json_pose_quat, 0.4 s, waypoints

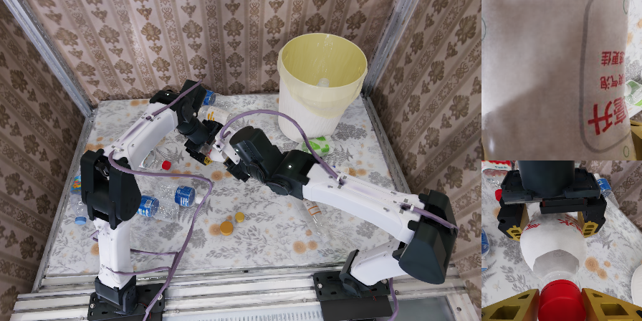R 302 -12 246, 70 38 -61, 66 -67 33, 29. L 389 43 151, 3 -46 -89, 70 -62 34, 73. Camera -117 -11 860, 54 -2 -84, -7 -100 -2
{"right": {"position": [0.302, -0.012, 0.246], "rotation": [0.014, -0.801, -0.404, -0.442], "gripper": 0.029}, "left": {"position": [0.389, 0.043, 0.151], "rotation": [0.222, 0.897, 0.374, -0.077], "gripper": 0.073}}

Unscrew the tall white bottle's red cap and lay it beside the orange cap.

{"right": {"position": [0.290, -0.019, 0.245], "rotation": [-0.156, -0.595, -0.681, -0.399], "gripper": 0.000}, "left": {"position": [0.398, 0.048, 0.146], "rotation": [0.227, 0.904, 0.354, -0.073], "gripper": 0.034}}
